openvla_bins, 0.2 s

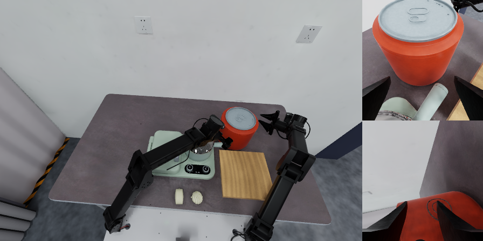R 482 -13 976, -67 -41 63, 8 80 60, 41. L 214 68 837, 64 -1 77, 61 62 -50, 88. Camera 877, 1 -63 -77

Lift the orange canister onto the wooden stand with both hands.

110 124 139 128 128 128 116 138 129 146 128 128 128 255
